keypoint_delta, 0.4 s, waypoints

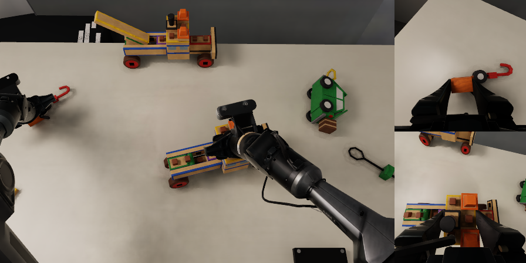R 92 724 325, -14 86 48, 97 2 25, 63. L -456 824 449, -27 88 40, 84 1 54, 45. Camera 865, 1 90 43, 100 -1 0

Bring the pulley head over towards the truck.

R500500500509500502491500498 L500500500488500493512500507
